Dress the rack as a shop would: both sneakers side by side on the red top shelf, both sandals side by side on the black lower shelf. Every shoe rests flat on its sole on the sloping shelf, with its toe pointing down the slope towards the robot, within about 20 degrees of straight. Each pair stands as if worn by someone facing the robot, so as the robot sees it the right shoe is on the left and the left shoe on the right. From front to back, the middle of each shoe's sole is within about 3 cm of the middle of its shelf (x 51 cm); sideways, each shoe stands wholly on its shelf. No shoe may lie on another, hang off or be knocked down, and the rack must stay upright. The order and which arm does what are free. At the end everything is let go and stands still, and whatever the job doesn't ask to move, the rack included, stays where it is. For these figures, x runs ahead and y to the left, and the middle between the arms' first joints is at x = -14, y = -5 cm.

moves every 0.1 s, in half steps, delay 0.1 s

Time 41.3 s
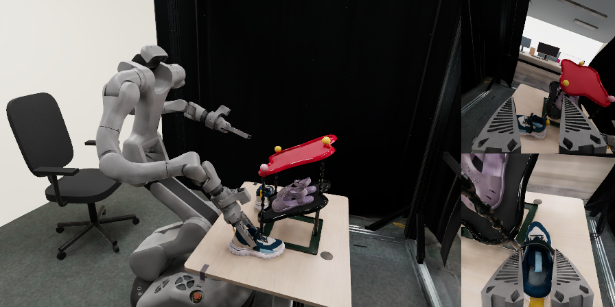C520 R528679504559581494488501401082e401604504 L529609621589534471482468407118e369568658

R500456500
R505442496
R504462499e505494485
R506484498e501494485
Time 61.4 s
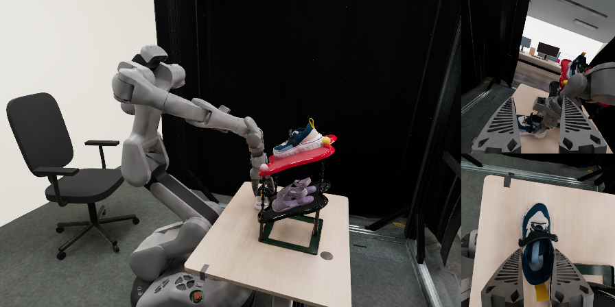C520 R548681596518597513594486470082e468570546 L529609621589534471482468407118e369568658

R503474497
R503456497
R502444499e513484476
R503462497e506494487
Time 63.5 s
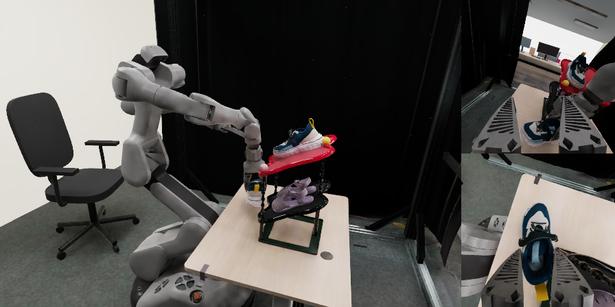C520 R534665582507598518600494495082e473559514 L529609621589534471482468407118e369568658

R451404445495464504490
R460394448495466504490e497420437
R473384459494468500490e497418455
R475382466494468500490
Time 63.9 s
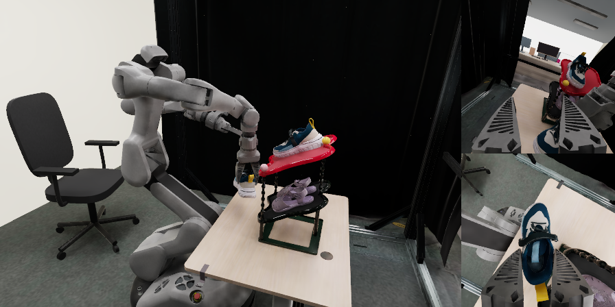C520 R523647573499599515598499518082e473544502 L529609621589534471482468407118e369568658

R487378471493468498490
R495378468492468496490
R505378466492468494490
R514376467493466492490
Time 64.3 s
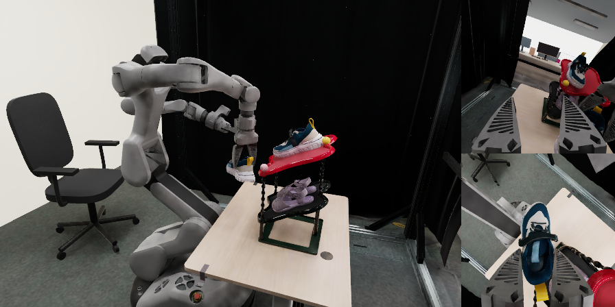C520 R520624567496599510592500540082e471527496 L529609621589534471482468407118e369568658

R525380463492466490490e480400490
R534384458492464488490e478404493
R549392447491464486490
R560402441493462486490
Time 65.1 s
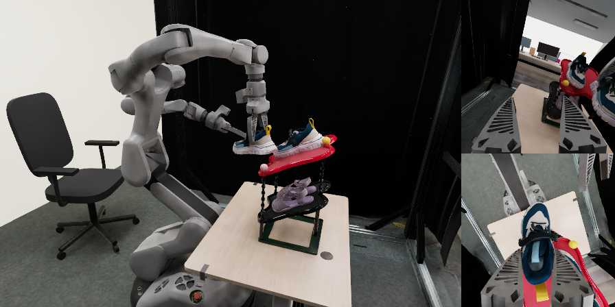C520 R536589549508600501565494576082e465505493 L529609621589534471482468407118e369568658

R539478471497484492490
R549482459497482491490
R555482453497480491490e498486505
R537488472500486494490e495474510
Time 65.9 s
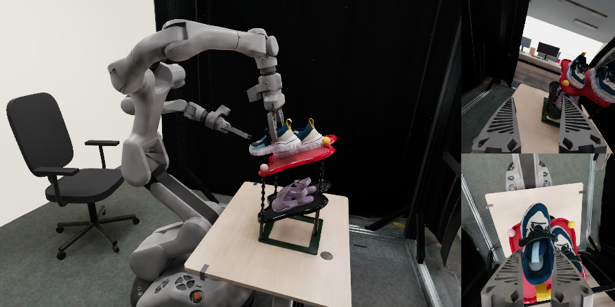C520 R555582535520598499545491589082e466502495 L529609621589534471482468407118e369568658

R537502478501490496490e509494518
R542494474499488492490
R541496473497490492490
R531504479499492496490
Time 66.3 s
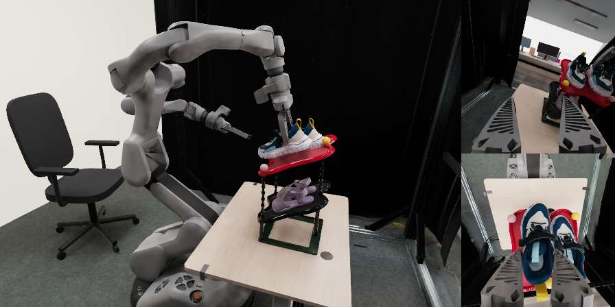C520 R564581529525597500538490592082e468504498 L529609621589534471482468407118e369568658

R525504487499492498490
R513504493
R509506497e503496508
R511506496501498497490e502496506
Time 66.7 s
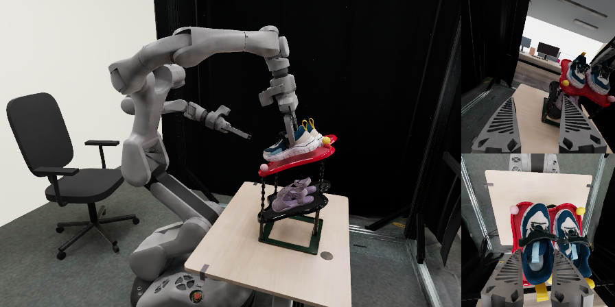C520 R568582526526597500534490594082e471507501 L529609621589534471482468407118e369568658

R513500495e501500502
R509502497501496497490
R509506495
R506508494
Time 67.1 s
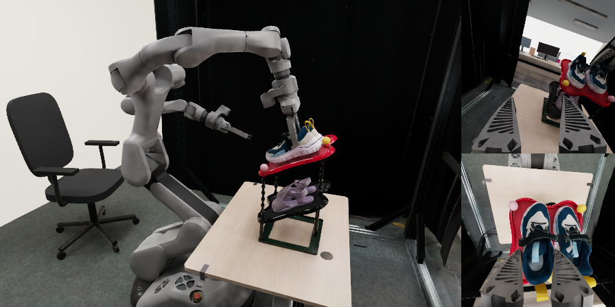C520 R571582525528596501532489594082e471507502 L529609621589534471482468407118e369568658

R507506495499498498490
R506506498
hold
hold
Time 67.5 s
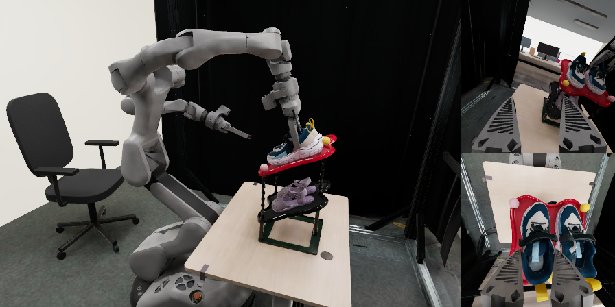C520 R572584524528596501531490595082e472509502 L529609621589534471482468407118e369568658

hold
hold
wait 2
R500500500500500500514
R500500500500500500514
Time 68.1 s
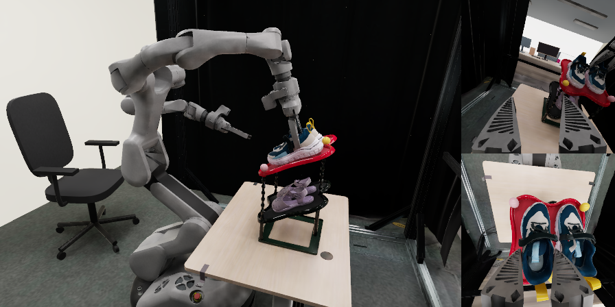C520 R572584524529596501531490594083e472509502 L529609621589534471482468407118e369568658

R500500500500500500511
hold
hold
hold
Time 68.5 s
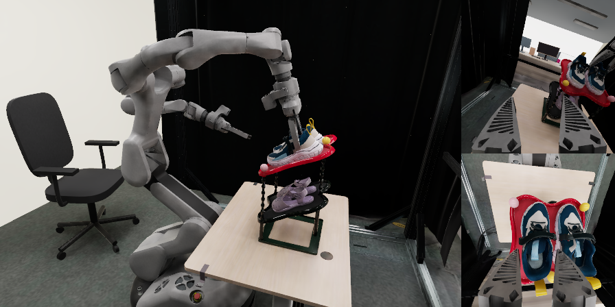C520 R572584524529596501531489594093e471508502 L529609621589534471482468407118e369568658

hold
R490480501
R481462500
R460450501501500502500
R441450502
R432452501499500503506
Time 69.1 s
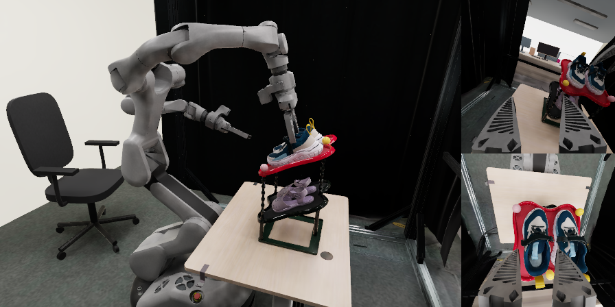C520 R566578525527596502531490595093e468503499 L529609621589534471482468407118e369568658

R434454500498500501506
R439460501
R441464502500500500518
R448470502500500500517
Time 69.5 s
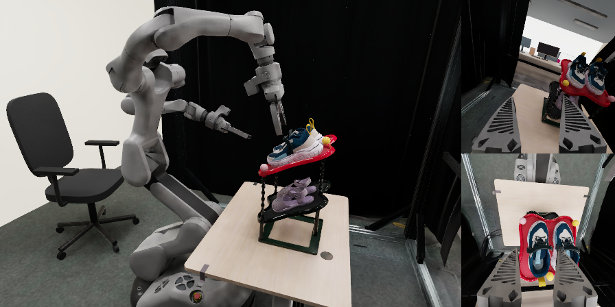C520 R553570526526596501530491595102e458492491 L529609621589534471482468407118e369568658

R456476501499502498510
R464482500e460464489
R475486501e469468496
R482484502501500497505
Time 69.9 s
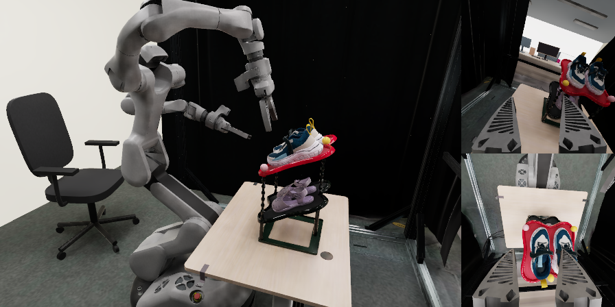C520 R545567527527596501531491595114e450486488 L529609621589534471482468407118e369568658

R482486504502500499505
R483490500
R485494499
R487494498e481482500
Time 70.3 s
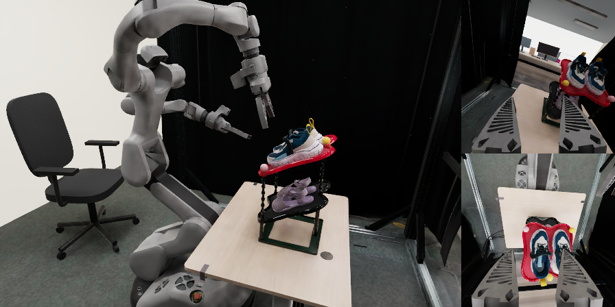C520 R542565527527596502530490595118e447483487 L529609621589534471482468407118e369568658

R487494500e482480502
R489490504499500498500
R486494503
R493496498
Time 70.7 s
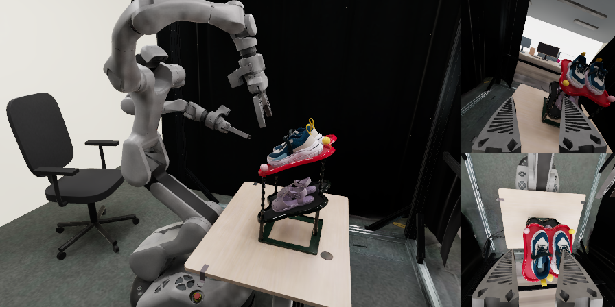C520 R539564528527596502530490595118e444481487 L529609621589534471482468407118e369568658

hold
hold
hold
hold
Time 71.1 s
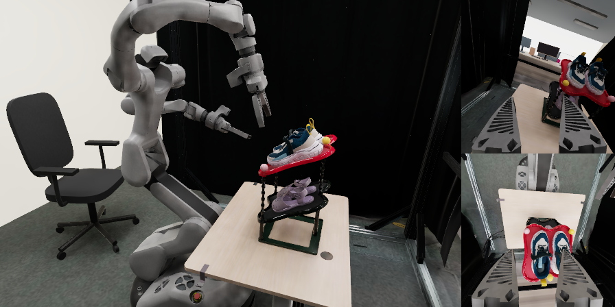C520 R539563528528596502530490595118e444481487 L529609621589534471482468407118e369568658

hold
hold
hold
hold
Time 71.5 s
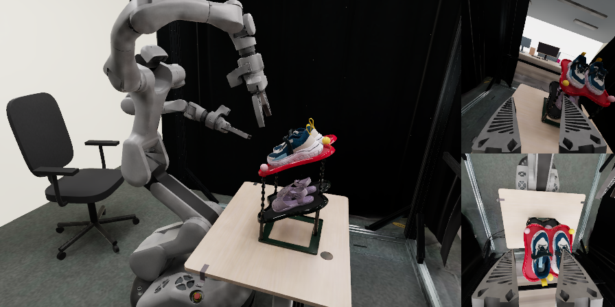C520 R539563527528596501531490595118e443480487 L529609621589534471482468407118e369568658

hold
hold
hold
hold
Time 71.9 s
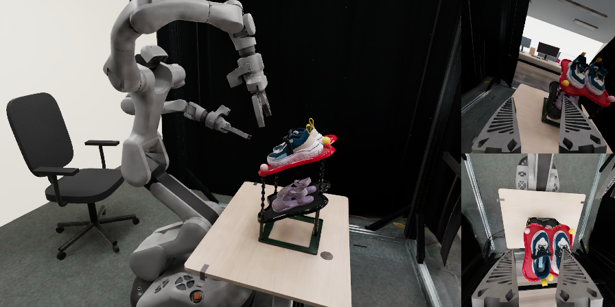C520 R539563527528596501531490595118e443480487 L529609621589534471482468407118e369568658

hold
hold
hold
hold
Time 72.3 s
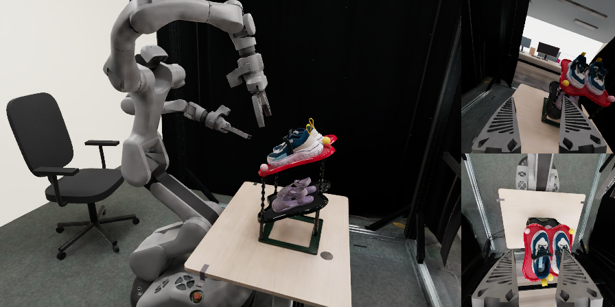C520 R539563527528596501531490595118e443480487 L529609621589534471482468407118e369568658

done
